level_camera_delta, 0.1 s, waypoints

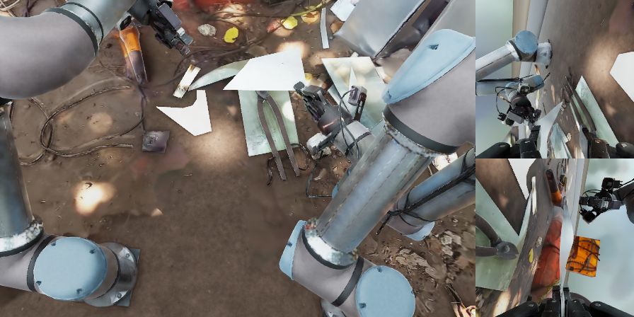R 166 722 492, -53 18 83, -24 -97 5, 5. L -129 698 604, 75 34 -57, -27 94 20, 47. Camera 897, 1 93 38, 100 -1 0

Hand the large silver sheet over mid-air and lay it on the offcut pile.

R611520496496504498495 L485499500502499503499
